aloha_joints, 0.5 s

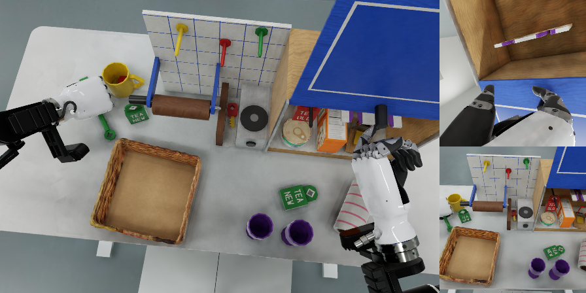R joints -10 -37 72 131 131 14 -4, 403 -261 259, 89 -44 -11, 45 86 25, 48, tips -3 132 204, -1 183 211, -19 118 166, -41 124 160, -62 131 156. L joints -68 50 13 -65 129 16 -13, 485 333 7, 24 17 -96, 58 -81 0, 12, tips 13 124 200, 15 158 215, 27 115 170, 49 119 164, 70 124 158. Camera 176 0 757, 32 3 -95, 13 -99 1
[-1.183, 0.881, 0.231, -1.140, 2.247, 0.277, -0.225, 0.13, 0.013, 0.124, 0.200, 0.015, 0.158, 0.215, 0.027, 0.115, 0.170, 0.049, 0.119, 0.164, 0.070, 0.124, 0.158, -0.177, -0.644, 1.263, 2.287, 2.290, 0.249, -0.073, 0.53, -0.003, 0.132, 0.204, -0.001, 0.183, 0.211, -0.019, 0.118, 0.166, -0.041, 0.124, 0.160, -0.062, 0.131, 0.156]

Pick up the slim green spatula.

[-1.231, 0.953, 0.221, -1.207, 2.246, 0.245, -0.265, 0.00, 0.013, 0.124, 0.200, 0.015, 0.158, 0.215, 0.027, 0.115, 0.170, 0.049, 0.119, 0.164, 0.070, 0.124, 0.158, -0.186, -0.621, 1.287, 2.289, 2.274, 0.227, -0.050, 0.51, -0.003, 0.132, 0.204, -0.001, 0.183, 0.211, -0.019, 0.118, 0.166, -0.041, 0.124, 0.160, -0.062, 0.131, 0.156]
